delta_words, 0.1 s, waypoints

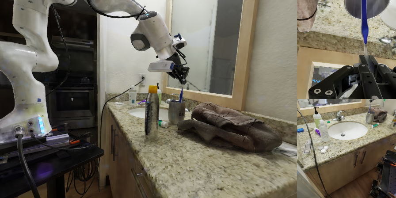R 173 10 738, 55 72 44, -62 0 78, 11. Camera 219, 1 14 99, 100 -4 0

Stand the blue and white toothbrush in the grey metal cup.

R right 6 down 6 away 4 tipaway 0 close 11
